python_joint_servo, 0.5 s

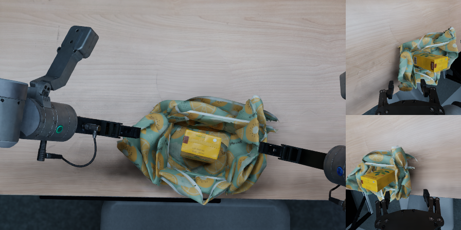R joints -18 47 -12 -133 124 41 -65, 254 -129 138, 21 41 -89, -11 -89 -44, 70. L joints -9 60 31 -117 -124 59 40, 286 151 135, 5 -51 -86, -18 -85 50, 57. Camera 162 56 1071, 16 0 -99, 2 -100 0
right.servo_j([-0.313, 0.816, -0.211, -2.326, 2.163, 0.712, -1.142])
right.gripper.move(0.070)
left.servo_j([-0.155, 1.055, 0.539, -2.040, -2.160, 1.036, 0.694])
left.gripper.move(0.057)

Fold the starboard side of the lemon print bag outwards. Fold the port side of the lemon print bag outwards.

right.servo_j([-0.259, 0.848, -0.291, -2.277, 2.194, 0.677, -1.111])
left.servo_j([-0.311, 1.037, 0.723, -2.049, -2.300, 0.945, 0.897])
left.gripper.move(0.056)
